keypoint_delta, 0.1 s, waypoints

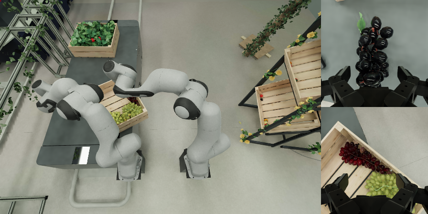R -253 922 659, 6 95 31, 93 5 -36, 85. L -748 1092 562, 5 100 1, 29 0 -96, 85. Camera 1204, 0 89 46, 100 0 0

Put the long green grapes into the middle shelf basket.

R478509494506500507502504477 L500460500500500500500500500
